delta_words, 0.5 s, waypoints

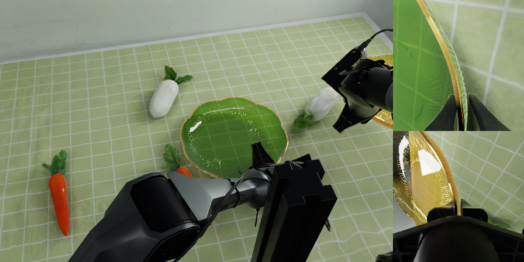R 352 621 587, 38 80 46, -70 57 -43, 6. L 137 731 500, -7 80 60, 32 58 -75, 6. Camera 757, 0 76 65, 100 0 0

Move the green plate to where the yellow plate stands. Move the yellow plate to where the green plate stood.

R close 6 L right 1 up 53 near 26 ccw 1 open 44
